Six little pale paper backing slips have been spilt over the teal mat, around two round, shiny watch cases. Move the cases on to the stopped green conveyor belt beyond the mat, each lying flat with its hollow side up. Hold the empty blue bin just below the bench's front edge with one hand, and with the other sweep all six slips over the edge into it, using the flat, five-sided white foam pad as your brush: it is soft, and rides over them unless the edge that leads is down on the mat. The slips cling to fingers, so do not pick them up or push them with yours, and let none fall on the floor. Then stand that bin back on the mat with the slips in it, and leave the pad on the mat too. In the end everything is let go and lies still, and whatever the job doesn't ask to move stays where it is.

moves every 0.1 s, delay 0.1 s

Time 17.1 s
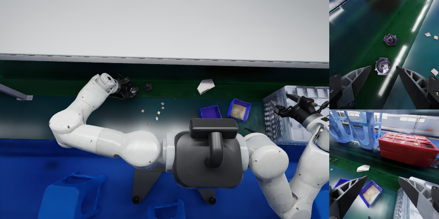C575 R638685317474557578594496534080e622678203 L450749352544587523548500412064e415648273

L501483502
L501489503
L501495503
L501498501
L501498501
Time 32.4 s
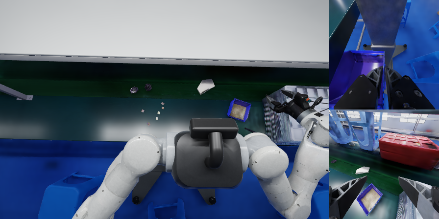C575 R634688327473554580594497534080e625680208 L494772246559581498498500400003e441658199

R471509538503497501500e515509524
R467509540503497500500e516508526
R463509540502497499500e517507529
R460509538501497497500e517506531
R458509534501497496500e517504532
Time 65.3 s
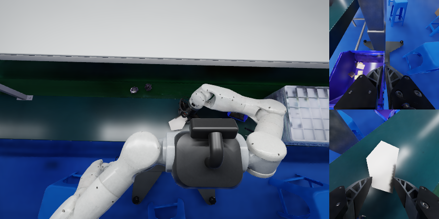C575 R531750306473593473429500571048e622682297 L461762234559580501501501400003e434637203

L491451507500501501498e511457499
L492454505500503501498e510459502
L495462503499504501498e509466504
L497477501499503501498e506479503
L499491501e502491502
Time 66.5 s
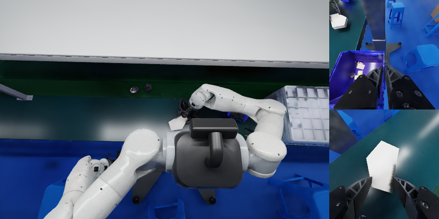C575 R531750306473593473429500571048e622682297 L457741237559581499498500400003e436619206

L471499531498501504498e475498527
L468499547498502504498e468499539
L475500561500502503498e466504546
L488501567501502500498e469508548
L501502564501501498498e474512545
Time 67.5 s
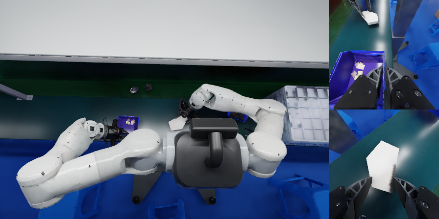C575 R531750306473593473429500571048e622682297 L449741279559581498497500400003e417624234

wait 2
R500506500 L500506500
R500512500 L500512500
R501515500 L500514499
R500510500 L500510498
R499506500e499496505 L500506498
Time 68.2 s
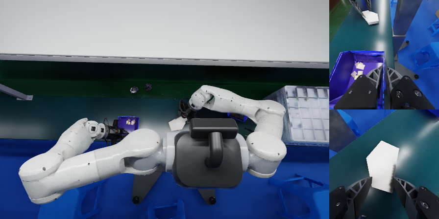C575 R531754306473592473430501571048e621683296 L449745279559581498497500400003e416626236

R499502501500500500526e500494505 L499503499500500500528
R500499504501500500526 L499501499500500500528
R499499504501500500516 L500500499500500500519
R500499502
hold
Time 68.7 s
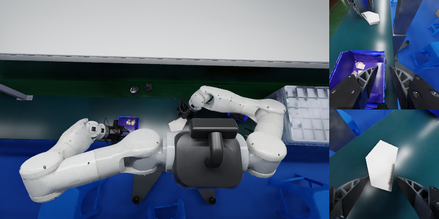C575 R531755306473592473430500571072e621682297 L448746279559581499498500400030e416627236

hold
hold
R500494501 L500494500
R500488500 L500488500
R499484500 L500485501
R500485501 L501485502
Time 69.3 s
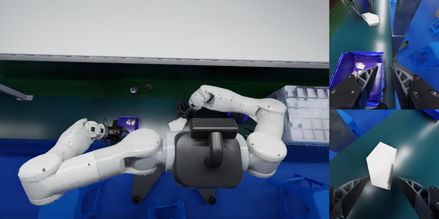C575 R531751306473592473429500571072e622681298 L448742278559581498498499400030e417625234

R501486502500500500507 L498486502501500500540
R503486503500500500507e505486507 L496486502501500500540
R503486504e505484507 L494486501500500500535
R504485507 L495486502500500500516
R504485505 L494486502500500501506
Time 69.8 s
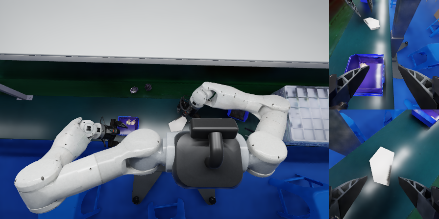C575 R532744307473592473429501571079e623676300 L447735279559581498498500400079e419621231

R503487503 L495487501
R502493502 L497493501
R501498501e502493502 L500498501
Re502494502
R501499502
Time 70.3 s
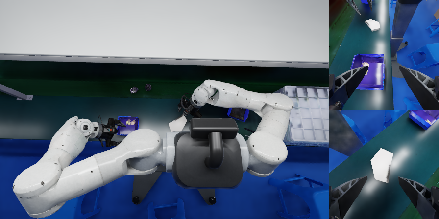C575 R532741308473592473429501571079e624674301 L445732279558581498498500400079e420619229

hold
hold
hold
hold
hold
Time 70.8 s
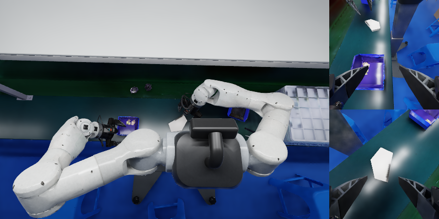C575 R532741308473592473429501571079e624673302 L445732279558581498497500400079e420619229

hold
hold
hold
hold
hold
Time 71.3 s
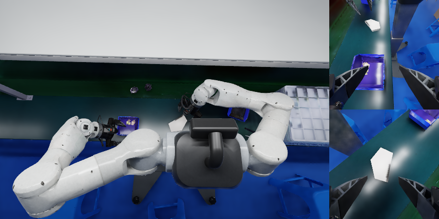C575 R532741308473592473429500571079e624673302 L445732279558581498497500400079e420619229

hold
hold
hold
hold
hold
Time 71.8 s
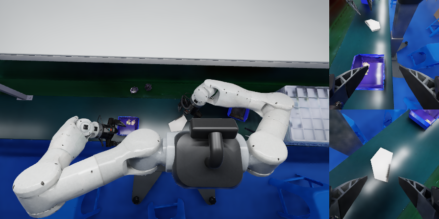C575 R532741308473592473429500571079e624673302 L445732279558581498497500400079e420619229

done
